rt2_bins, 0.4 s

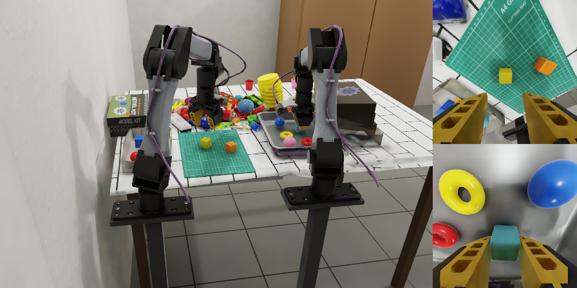R 394 -304 28, -1 -1 -100, 100 -7 -1, 34. L 324 56 87, -1 1 -100, -66 -75 0, 50. Camera -756 165 603, 87 -12 -48, -13 -99 0

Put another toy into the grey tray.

0 127 128 127 128 129 129 119 133 124 121 125 122 128 117
